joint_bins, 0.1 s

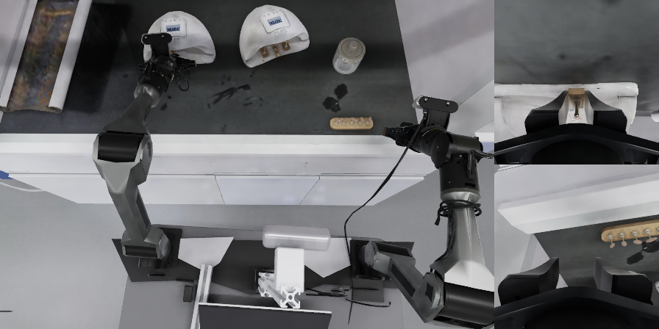R joints -8 68 -57 0 52 1, 292 -342 128, 52 -8 -85, 16 99 0, 39. L joints -1 118 -84 24 17 -31, 553 307 24, 71 10 -69, -14 99 0, 20. Camera -44 40 852, 31 2 -95, 5 -100 0

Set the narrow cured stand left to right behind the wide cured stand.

128 128 128 128 128 128 116 127 123 132 133 129 122 23
